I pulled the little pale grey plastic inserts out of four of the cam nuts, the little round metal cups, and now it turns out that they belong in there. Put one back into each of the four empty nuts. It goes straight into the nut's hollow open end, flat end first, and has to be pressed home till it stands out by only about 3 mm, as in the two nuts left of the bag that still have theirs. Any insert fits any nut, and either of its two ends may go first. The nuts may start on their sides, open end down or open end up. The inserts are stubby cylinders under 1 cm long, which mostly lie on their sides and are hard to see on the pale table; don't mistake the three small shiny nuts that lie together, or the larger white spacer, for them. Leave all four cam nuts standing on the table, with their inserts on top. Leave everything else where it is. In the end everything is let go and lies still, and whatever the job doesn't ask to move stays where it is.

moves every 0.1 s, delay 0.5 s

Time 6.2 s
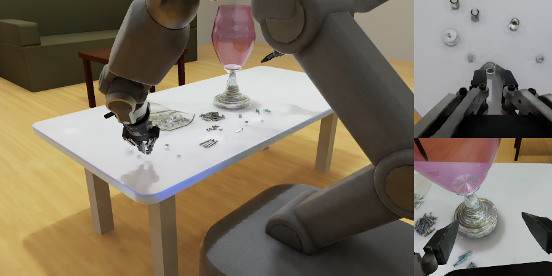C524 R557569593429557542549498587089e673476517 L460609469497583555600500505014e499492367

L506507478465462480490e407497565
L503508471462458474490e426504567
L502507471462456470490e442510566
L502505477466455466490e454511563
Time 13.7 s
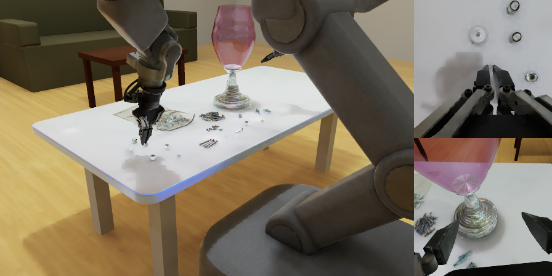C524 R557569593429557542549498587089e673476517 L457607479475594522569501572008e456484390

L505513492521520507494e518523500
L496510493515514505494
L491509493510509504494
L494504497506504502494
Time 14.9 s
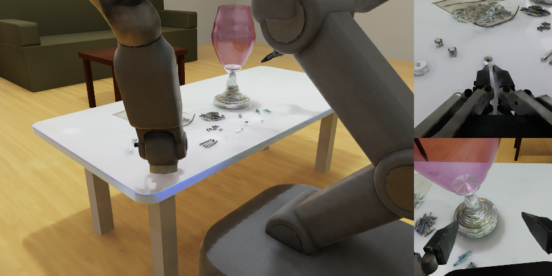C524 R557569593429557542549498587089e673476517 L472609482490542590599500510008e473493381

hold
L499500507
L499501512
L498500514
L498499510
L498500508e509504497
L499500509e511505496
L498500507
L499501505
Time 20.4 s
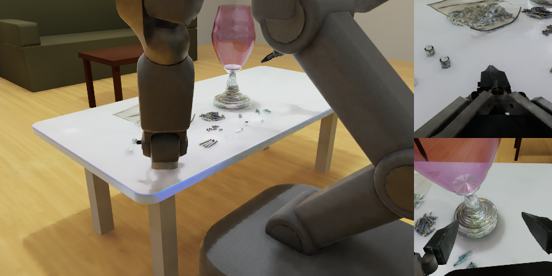C524 R557569593429557542549498587089e673476517 L472611491490541591599501510000e488501378

L500494499
L500496501
hold
hold
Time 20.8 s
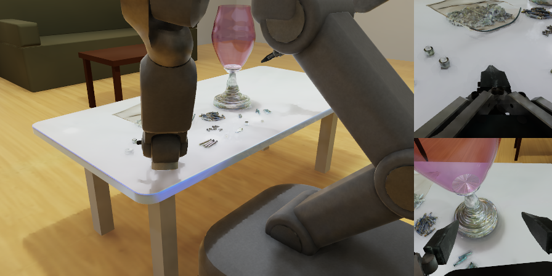C524 R557569593429557542549498587089e673476517 L472611491491541591599501510000e489502378

hold
hold
L500497500500500500526
L500493500500500500526
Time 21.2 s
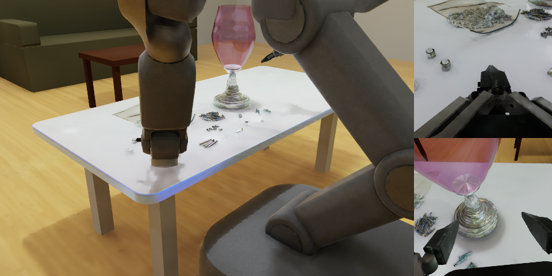C524 R557569593429557542549498587089e673476517 L472609491491541591600501510000e489500377

L503490491497504500522
L507489483494509500508
L511492468494511500500e490473484
L516496459494511499500e495474484
L516504456493510500500
L512505463494510501500
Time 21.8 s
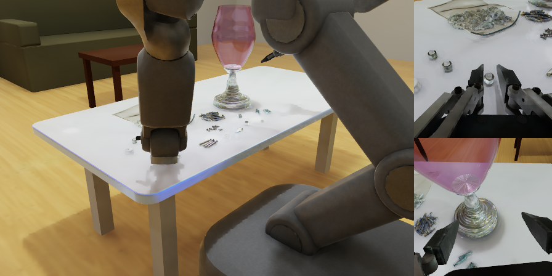C524 R557569593429557542549498587089e673476517 L472608490491542590600501509022e488498376

L509508476495509500500
L506512483495508500500
L502508493498504501500e503503500
L498503498e505503499
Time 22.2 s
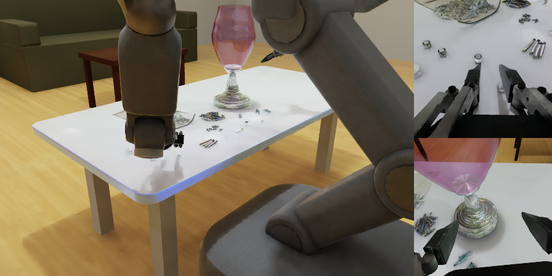C524 R557569593429557542549498587089e673476517 L477606476505551586600501494027e483488370

hold
hold
hold
hold
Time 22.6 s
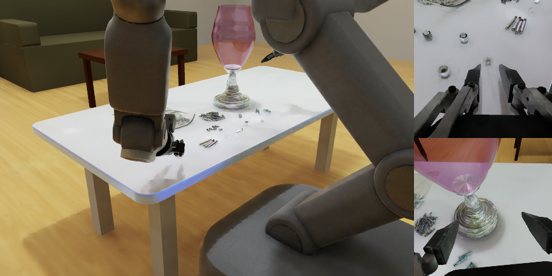C524 R557569593429557542549498587089e673476517 L481609467515556581598501482027e481484369

hold
hold
hold
L502505507500498500491
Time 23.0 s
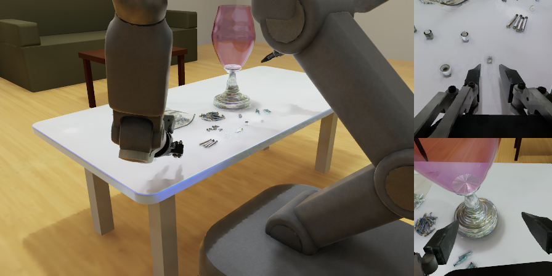C524 R557569593429557542549498587089e673476517 L480609467514557581598501482027e482485369

L504511514500496500491
L504511516500497500494
L501508513
L498505509
L499504507
L499503503e506505501
Le505503500
L498500500
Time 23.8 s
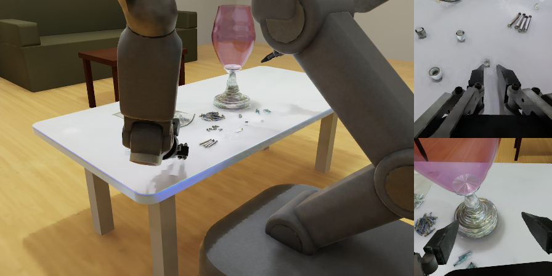C524 R557569593429557542549498587089e673476517 L482613471512557582599501485019e485489370

hold
hold
hold
L499500500500500500482
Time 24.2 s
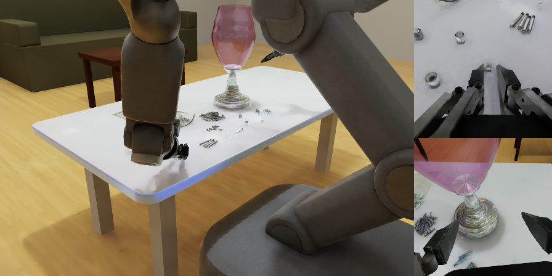C524 R557569593429557542549498587089e673476517 L482614474512556582599501485019e486492371

L500500500500500500482
L500500500500500500489
L500500500500500500494
L500500500500500500494
L500500500500500500494
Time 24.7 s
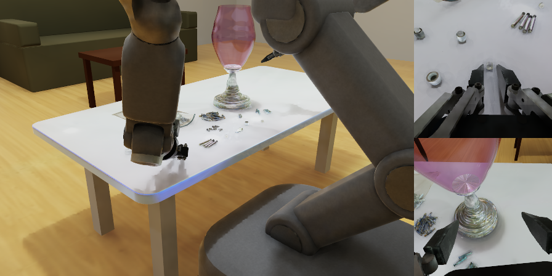C524 R557569593429557542549498587089e673476517 L482614474511557582599501485016e487492371

L500496500
L500493500
L499485500492497501494
L498479500483493502494
L497474506475490501494
L497479510472489500494
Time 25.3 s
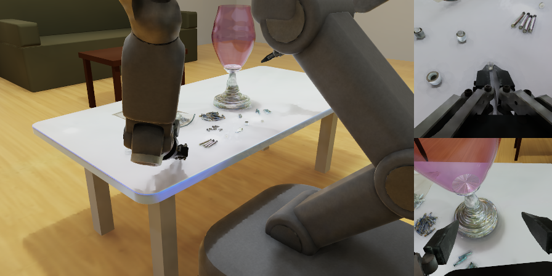C524 R557569593429557542549498587089e673476517 L482614473511557582599501485008e486491371

L499481512482494500494
L493485512480493499494
L482496502468488498494
L473493509465486497494
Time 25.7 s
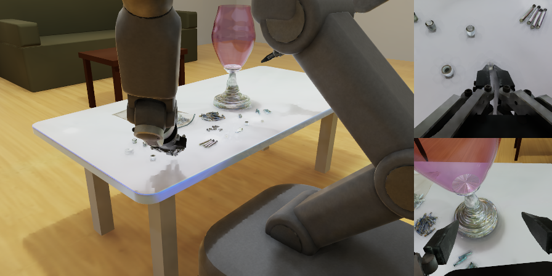C524 R557569593429557542549498587089e673476517 L478611470503573568600501494008e482483368

L483494514481495498494e407481575
L474502490469492497494e394462610
L462504481457488495494e396449650
L453501481449486493494e407432694
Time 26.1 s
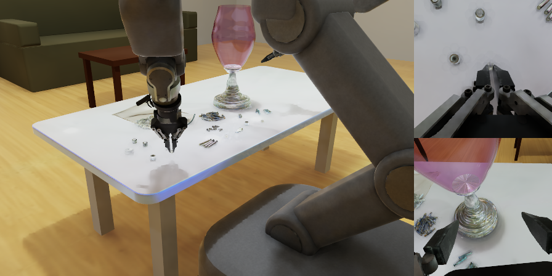C524 R557569593429557542549498587089e673476517 L476609468498594535600499509008e477481371

L439497476445486495494e434411729
L420492471443486498494e479399762
L402487477451487505494e523404751
L384484489460488512494e576422739
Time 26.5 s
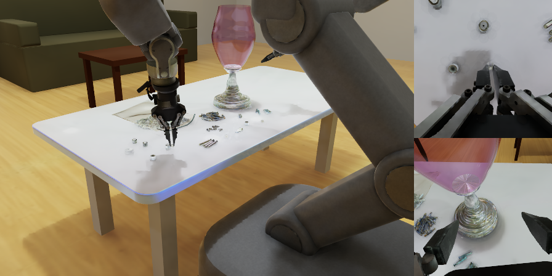C524 R557569593429557542549498587089e673476517 L478608476505599513598492520008e453483395

L379484509476491518494e576440674
L387485525489494520494e563458613
L412489532498499517494e538473556
L459495512500502508494
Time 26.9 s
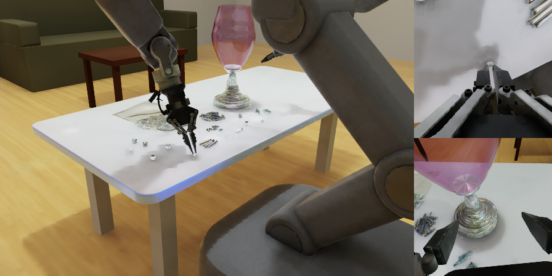C524 R557569593429557542549498587089e673476517 L494613471532590471592478531008e438474445

L498500496
hold
hold
hold
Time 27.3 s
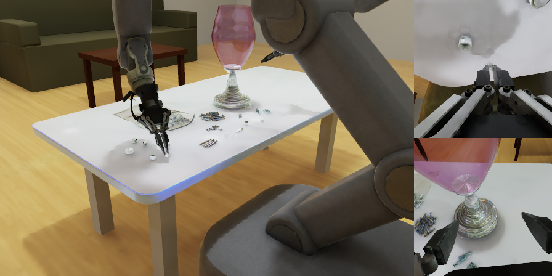C524 R557569593429557542549498587089e673476517 L469610469527582449590497543008e453459495

hold
L500502500
L500504500
L499505500
L499504501
L499503501
L499502501
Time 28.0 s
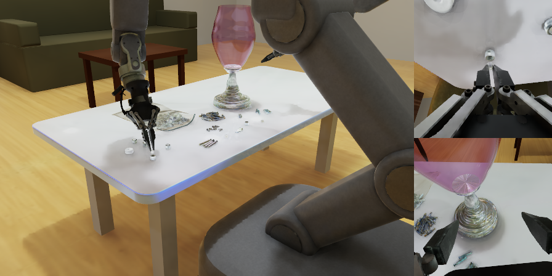C524 R557569593429557542549498587089e673476517 L463609470524582449590500543008e455457498

hold
hold
hold
hold
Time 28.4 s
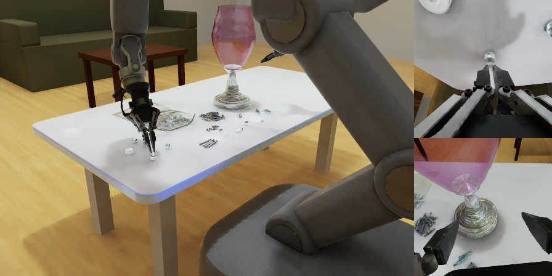C524 R557569593429557542549498587089e673476517 L464611470524582449590500543008e455459498

hold
L499501500
L499502500
L500502500
L500502500
L500502500
L500502500
L500502500
L500502500
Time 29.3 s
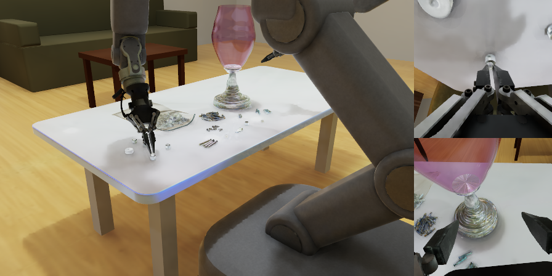C524 R557569593429557542549498587089e673476517 L463611470524583449590500543008e455459498

hold
hold
hold
hold
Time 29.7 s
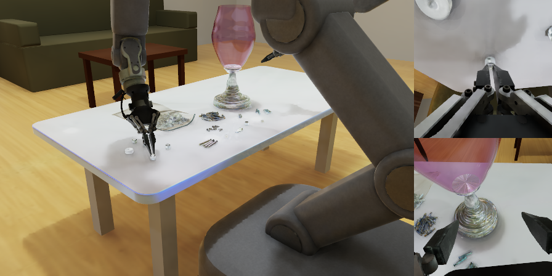C524 R557569593429557542549498587089e673476517 L463612470524583449590500543008e455460498

L500500500500500499514
L500499500500500499508
L499499500500500500505
L500498500
L501496499
L501495498
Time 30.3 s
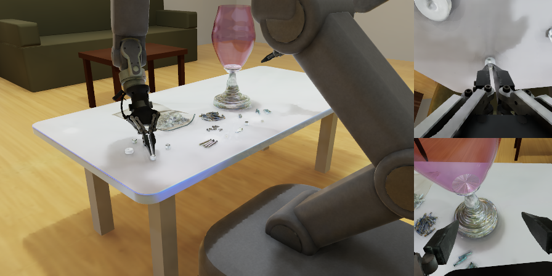C524 R557569593429557542549498587089e673476517 L463612470524583449590500543008e455460498

L501496499
L500498499e495498495
Le495499495
hold
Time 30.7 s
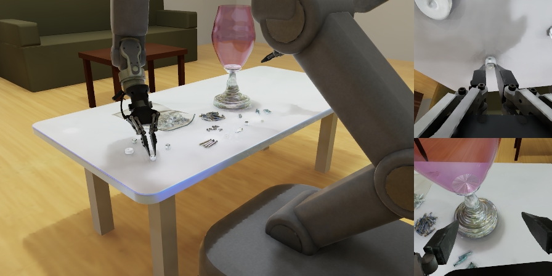C524 R557569593429557542549498587089e673476517 L463612470524582449590500543015e455460498

L502499501
hold
hold
hold
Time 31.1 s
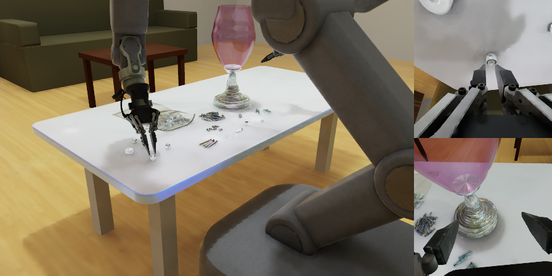C524 R557569593429557542549498587089e673476517 L463611469524583449591500542015e455459497

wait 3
L501500499500500500486
L502500498500500500486
L501501499500500500492
L500502500e496502495
L500504500e497504496
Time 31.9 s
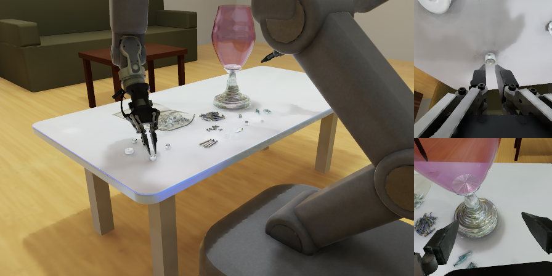C524 R557569593429557542549498587089e673476517 L464611469524583449590500543015e454459497

L501505500
L501505499
L500504500
L500503500
